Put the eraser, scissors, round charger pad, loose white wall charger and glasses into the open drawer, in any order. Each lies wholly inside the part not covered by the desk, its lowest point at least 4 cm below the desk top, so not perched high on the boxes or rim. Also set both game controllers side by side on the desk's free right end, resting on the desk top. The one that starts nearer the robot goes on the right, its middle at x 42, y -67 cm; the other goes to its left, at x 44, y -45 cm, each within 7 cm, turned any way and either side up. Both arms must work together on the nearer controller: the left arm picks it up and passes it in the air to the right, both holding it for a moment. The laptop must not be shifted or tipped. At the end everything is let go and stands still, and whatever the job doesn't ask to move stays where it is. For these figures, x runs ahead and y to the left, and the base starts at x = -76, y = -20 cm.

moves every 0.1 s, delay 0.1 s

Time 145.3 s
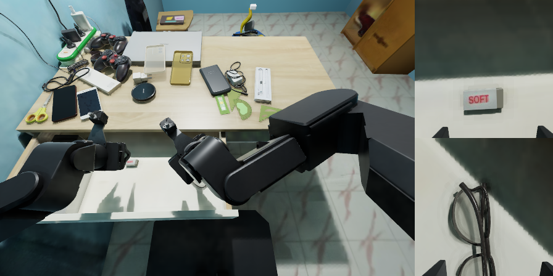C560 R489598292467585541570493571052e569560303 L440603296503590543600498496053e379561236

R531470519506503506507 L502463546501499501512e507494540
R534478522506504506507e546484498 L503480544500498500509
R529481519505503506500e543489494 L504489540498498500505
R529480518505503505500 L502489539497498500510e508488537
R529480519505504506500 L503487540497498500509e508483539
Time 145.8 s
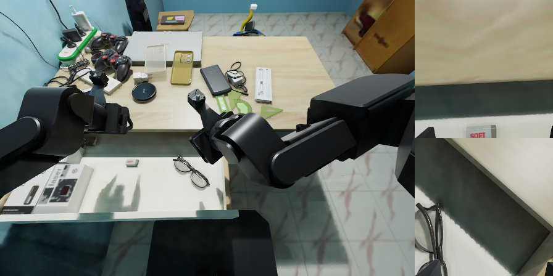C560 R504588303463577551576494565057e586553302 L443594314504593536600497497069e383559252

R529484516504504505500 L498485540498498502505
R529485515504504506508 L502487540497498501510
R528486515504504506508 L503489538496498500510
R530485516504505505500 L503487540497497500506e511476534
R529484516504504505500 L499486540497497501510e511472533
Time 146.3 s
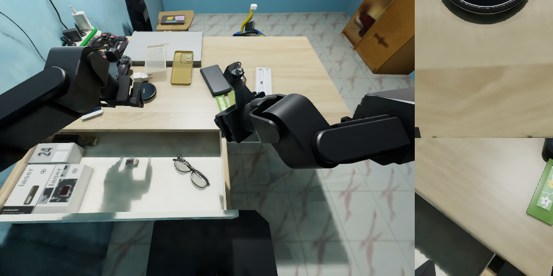C560 R518581313461569561581495558064e607551292 L445591330503596527600498499082e388553268

R528483516505504506500e537503470 L499485540497498502509
R530485516505505506500e535504469 L501486539497497501505
R528487515504505505507 L503488536497498500510
R525487515503504504507 L500487533498498501510
R520488513503503504500 L498487528498497501505e511475520
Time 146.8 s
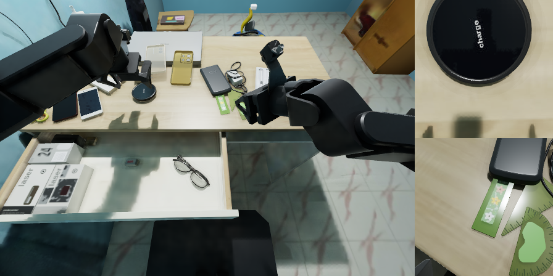C560 R530573321458560568585499553070e621551281 L447587346501598519600499501099e395544281

R518493511503503502500 L498488524499498501500e509475517
R516496509502503501500 L497487521500499501500
R510498506 L498490513
R505501502 L499496508
R501502500e501505497 L500499506e501484504
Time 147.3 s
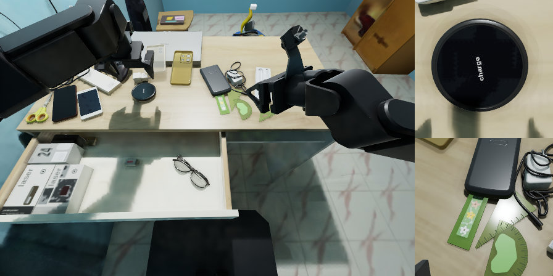C560 R535571325459557571586500550070e627549276 L447586352500599516600499502099e398538287

Re501506496 L500502505e501481505
L493497506503499503500
L493496506502498501500
L495498506
L494499505e499484502
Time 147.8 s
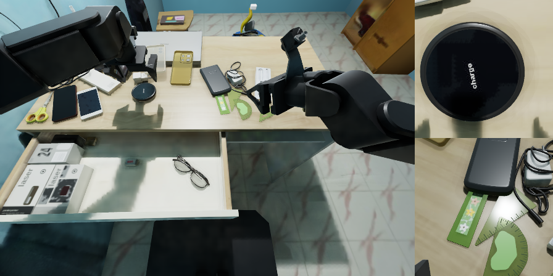C560 R535571325459557571587500550070e627550275 L448590353500599516600499502099e399535288

L497498503e499484502
L492490505503500503500
L495488506503499500500
L495488506503499500500
L495489506503499500500
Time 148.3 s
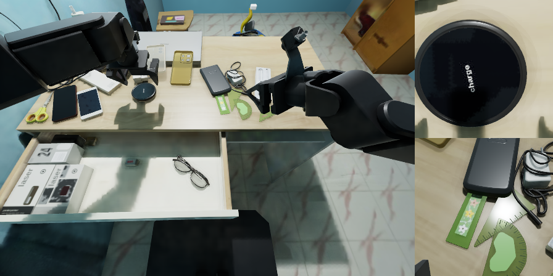C560 R536571325459557571587500550070e627550275 L448592352501599514600499501099e400533289

L495491504
L495495502
L496497502
L499497502
hold
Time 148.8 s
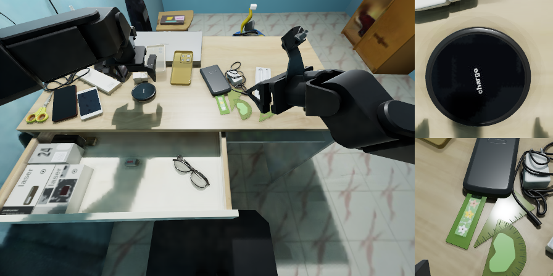C560 R536571325459557571587500550070e627550275 L447590353500599516600499502099e399532289

hold
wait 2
L497511502
L494521504
L492529503
L493535499497499501500
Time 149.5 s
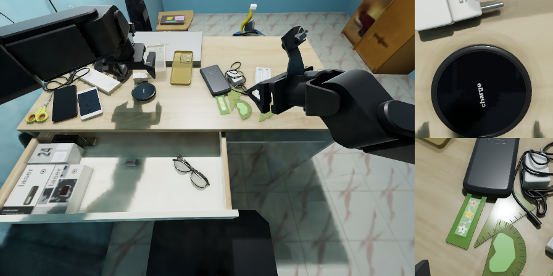C560 R536571325459557571587500550070e627550275 L445591357500598521600499502099e399532289

L497538497496499501500e506512503
L501536498497500500500e508511504
L504533497496501500500
L507531496496501500500
L508531493496501500500
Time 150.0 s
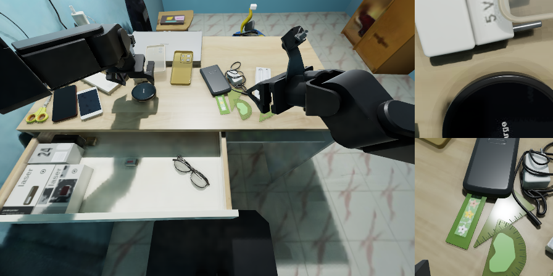C560 R536571325459557571587500550070e627550275 L442601360499598522600500504099e400535289

L508529491496501500500
L507523491496501499470
L507518492496501499470
L506518491495501500483
L507518490495501500500
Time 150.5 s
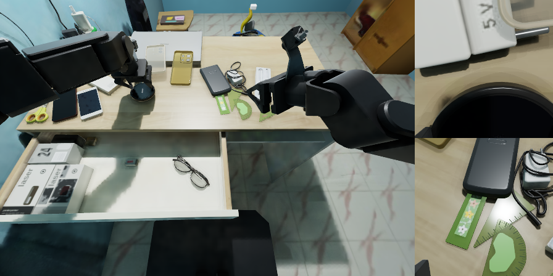C560 R536571325459557571587500550070e627550275 L442604360499598522600500504067e401537289

L507518491496501500500
L507518491496501500500
L507518491496501500500
L507506490496501500500
L507496490496501500500
L508482488497502500500
L507470487
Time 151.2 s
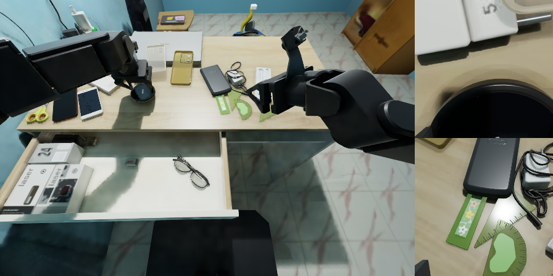C560 R536571325459557571587500550070e627550275 L444603357499599516600500504068e400536289

L507463486
L504464484
L504481487
L503493494
L499499498
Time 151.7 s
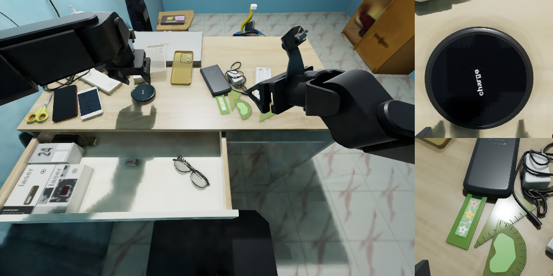C560 R536571325459557571587500550070e627550275 L447591351500598517600499503068e398531288

L498498499
L498498499
L499498499
hold
hold
hold
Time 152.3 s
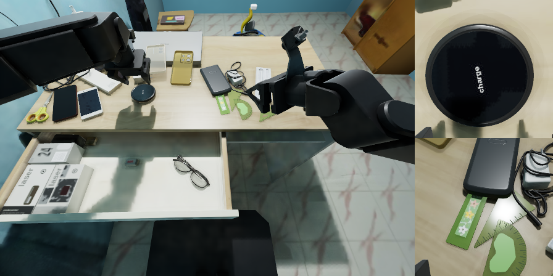C560 R536571325459557571587500550070e627550275 L446591351500598517600500502068e398531288

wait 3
L495505504500500500532
L492509508500500500532
L489512508499498500519
L492515504
L498514502
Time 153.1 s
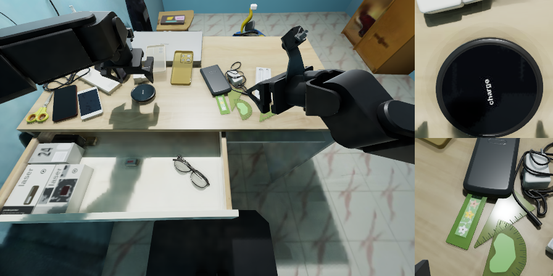C560 R536571325459557571587500550070e627550275 L444592354499598519600500502099e398530288

L501515500e503501503
L502518499e504502503
L500516499
L502513502
L503511501
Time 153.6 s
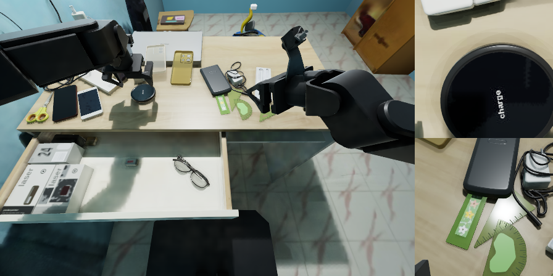C560 R536571325459557571587500550070e627550275 L442596354499598518600500503099e398531288

L505508501
L506508499
L506508499
L506508499
L506508499
L506508499
L504505499
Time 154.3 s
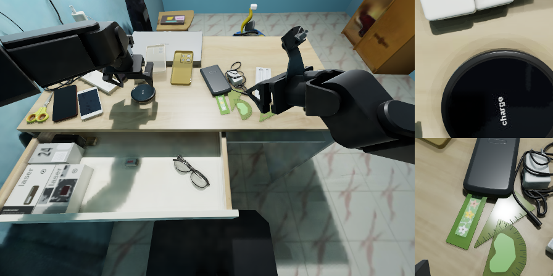C560 R536571325459557571587500550070e627550275 L443598354499598517600500503099e398531288

L502502500
hold
hold
L502507501
L505513502500501499500
L504514501
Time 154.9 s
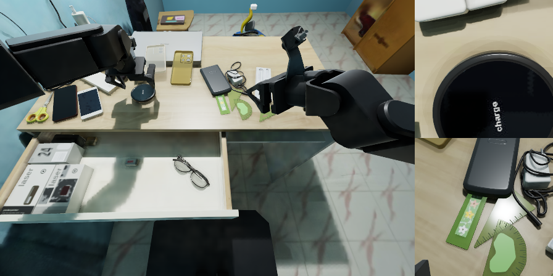C560 R536571325459557571587500550070e627550275 L444601355500598518600500502099e399533289

L501510501
L499507502
L500508502
L501509501
L502507501
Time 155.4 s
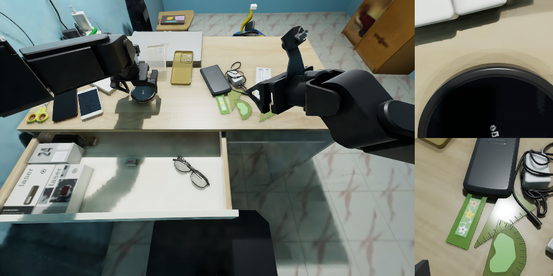C560 R536571325459557571587500550070e627550275 L444606355500598517600500502099e400535289

L501506501
L501506501
L501508500
L501506500
L501506499
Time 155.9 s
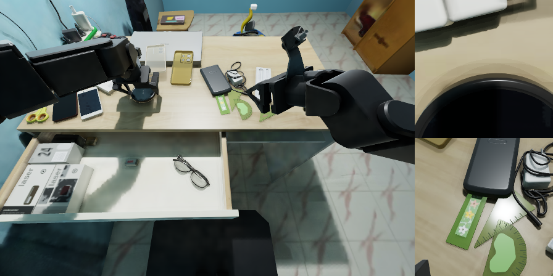C560 R536571325459557571587500550070e627550275 L444607356500598518600500502099e401537290

L501506498
L500506498
L501506498
L500506498
L500506498
L501506498
L501506498
L500506498
L500506498
L501506498
L501506498
L500506498
L501506498500500500469
L500506498500500500469
L503506496498501500482
L503506495498501500483
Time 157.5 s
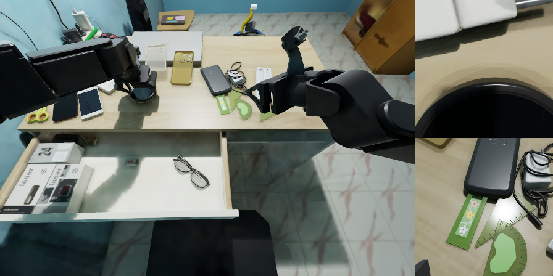C560 R536571325459557571587500550070e627550275 L444607357500598519600500503087e401537290

L503504497499501499483
L503493497
L502482496
L503468494
L501456495
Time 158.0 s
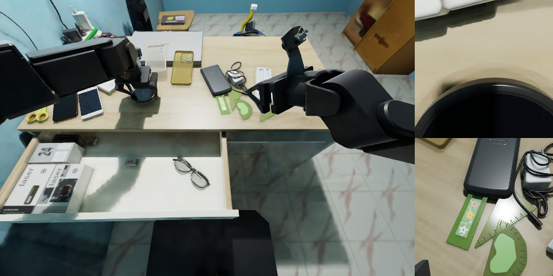C560 R536571325459557571587500550070e627550275 L447606353501599514600498502087e400536289

L498450494504499501490
L496452491505499501490
L496469494504500501490
L495482500503500501490
L492487505503499501490
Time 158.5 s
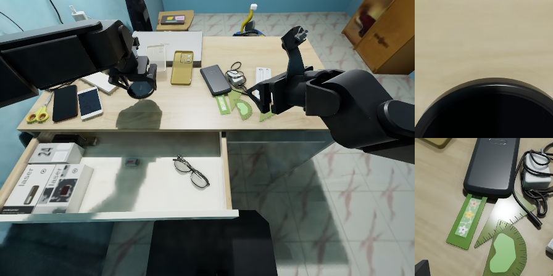C560 R536571325459557571587500550070e627550275 L449595348502599515600498501086e398531288

L491486506503499501490
L491486506503498501490
L491486506503498501490
L492489505
L495495502
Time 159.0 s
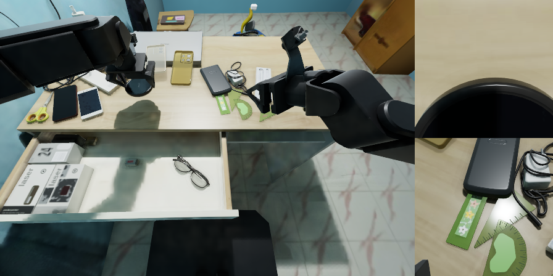C560 R536571325459557571587500550070e627550275 L447592349501599517600499502086e397529288

L498498501
hold
hold
hold
hold
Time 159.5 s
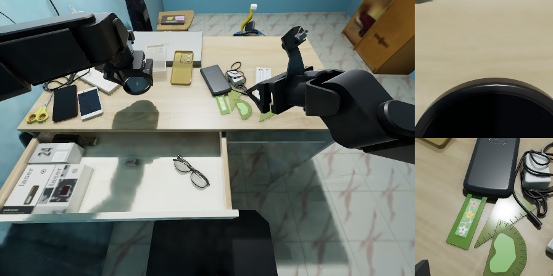C560 R536571325459557571587500550070e627550275 L447591349501599517600499502086e396528287

hold
L504501486500503500490
L509502472500506500490
L509503474500506500490
L511506472500507500490
L512507467500508500490
L513508462499508500490
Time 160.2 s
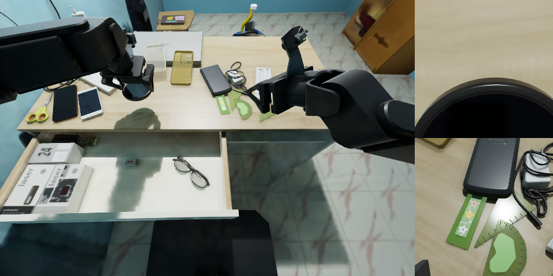C560 R536571325459557571587500550070e627550275 L450589338502598520600499493086e393528284

L513511461498508500490
L515512459498509500490e496502495
L513511461498508500490e496502495
L512509459497509500490
L513506461499509500490
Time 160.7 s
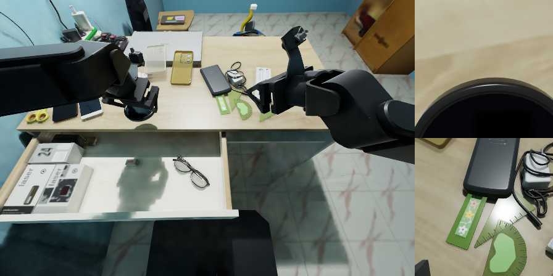C560 R536571325459557571587500550070e627550275 L456591322504598519598500481086e391528281

L512507462498508500490
L514510459497509500490
L513510459498509500490
L513510459497509499490
L513510460498508499490
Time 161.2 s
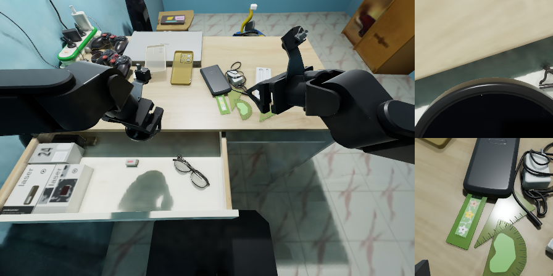C560 R536571325459557571587500550070e627550275 L461592305506598519595501468086e391529281

L513510460498508500490
L515511458497509500490
L517518461497510499490
L519524462497510498490
L515526464496508499490
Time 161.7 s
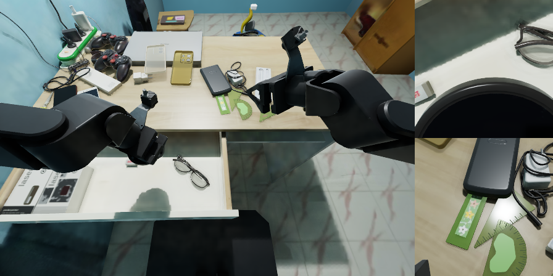C560 R536571325459557571587500550070e627550275 L465597291507598520591502459086e393534282

L513531472496507500490
L510537480497505500490e508539496
L507540483496503500490e504540490
L502544486495500500490
L502538497
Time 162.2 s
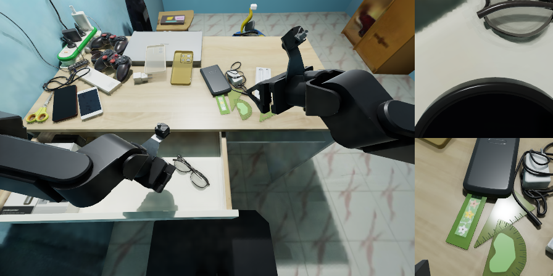C560 R536571325459557571587500550070e627550275 L469611282509598517587500451086e396547282

L500535498
L500526497
L501521498
L503519498
L502519497
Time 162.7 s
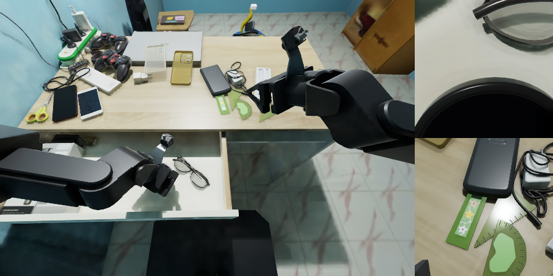C560 R536571325459557571587500550070e627550275 L468622283508598517587501451086e396553279

L503517496
L504515496e502515493
L504512496e502514494
L505512497
L504512497
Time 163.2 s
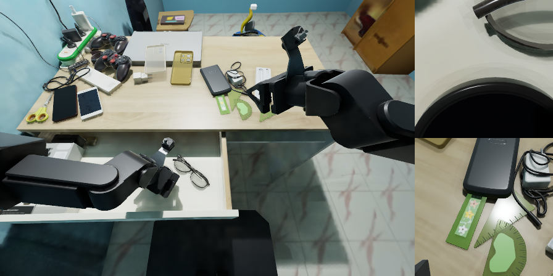C560 R536571325459557571587500550070e627550275 L467626283508598517587501452086e396556277

L504513497
L505510496
L505507496498499500514
L506506495498500499514
L507506495498500499512
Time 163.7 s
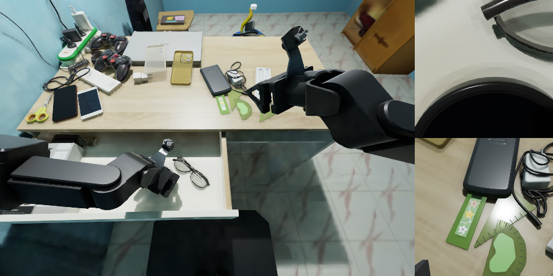C560 R536571325459557571587500550070e627550275 L467628283508598517588502452097e396557276

L506506495
L506506495
L505504496
L501503498
L501502499
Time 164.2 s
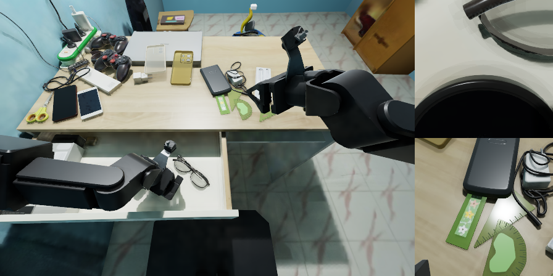C560 R536571325459557571587500550070e627550275 L468629282508598516588501452099e397558276

L501501499
hold
hold
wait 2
L500484500
L500467500
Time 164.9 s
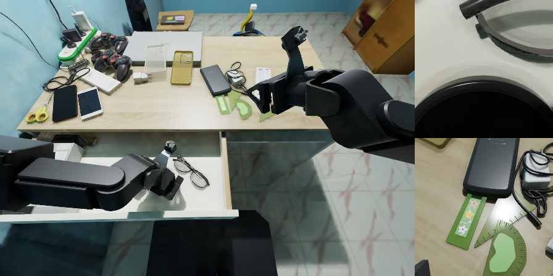C560 R536571325459557571587500550070e627550275 L467629281506599514589501454099e397557277

L504450502502502498500
L503440507504502498500
L501441506504503498500
L500442506504504498500e494466508
L491452522504507500496e481461494
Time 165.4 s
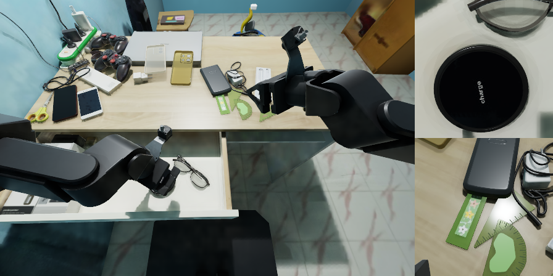C560 R536571325459557571587500550070e627550275 L469605280507599512587500451099e395545281

L485461539506509500500
L475475551509505503492
L477486548507504503495
L479492541505504503500
L478490544507504503495
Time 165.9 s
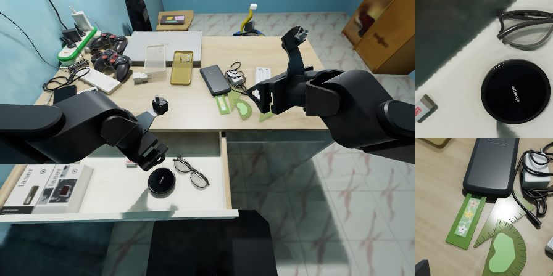C560 R536571325459557571587500550070e627550275 L464595296510598515575502434090e387531276

L477490544505504503495
L477490543505503503500
L476489544506503503495
L476489542505505502495
L476489542505504502500
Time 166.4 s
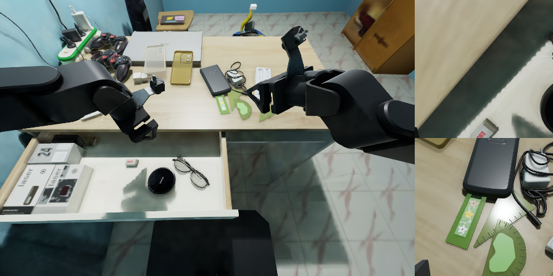C560 R536571325459557571587500550070e627550275 L459593312510598517563507422081e385525274

L475488543506503503495
L476488543506505503495
L478488542505505503500
L478487543505504503495
L482487544506506502495
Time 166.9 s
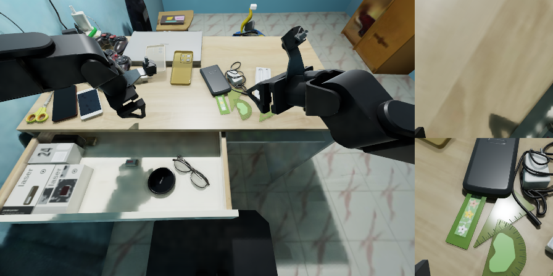C560 R536571325459557571587500550070e627550275 L450591328510598520552512415074e385521274

L483488542506506502500
L481488542505506503495
L481487542505507503495
L482487542506505503500
L480488541505505503495
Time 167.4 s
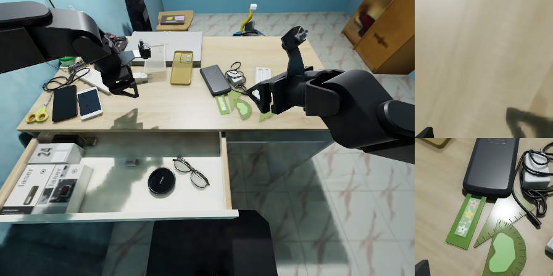C560 R536571325459557571587500550070e627550275 L444588346512596524537518409067e389518280

L481488540504507503495
L480487542505505503500e513497515
L481487539505505503495e514498514
L484489534504504501495
L485492528503503502500
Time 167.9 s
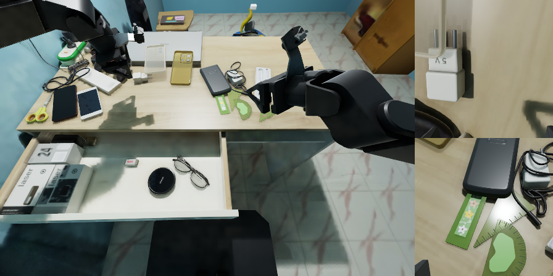C560 R536571325459557571587500550070e627550275 L438585361513596526522522405057e396517286

L487490524503502502500
L489487521503501502500
L492491516503500502500
L496497510
L497500506
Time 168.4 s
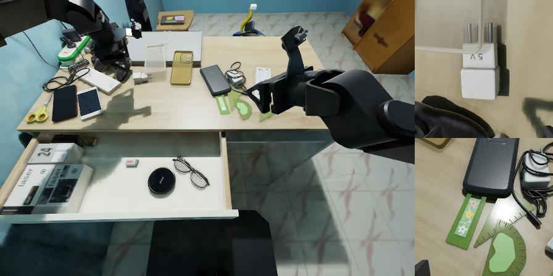C560 R536571325459557571587500550070e627550275 L435585368513595527519525405057e401516291

L498502505
L499503505
L499504505
L498505503
L497504501
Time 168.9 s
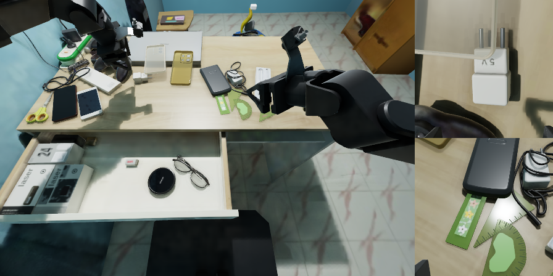C560 R536571325459557571587500550070e627550275 L436586370513595529519526405057e402517292

L497503500
L497502500
L497502500
L497502500
L498502499
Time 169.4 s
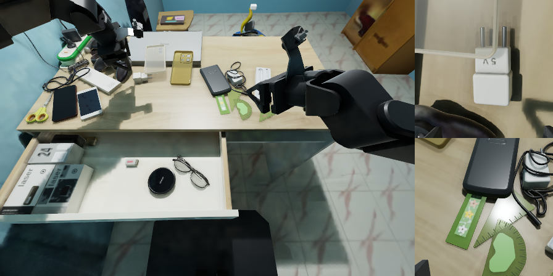C560 R536571325459557571587500550070e627550275 L436586371512595529519526405057e404517293

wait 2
L499512503496498499500
L499524507491495498500
L499530510489492497500
L497530510489492498500
L494526508494494499500
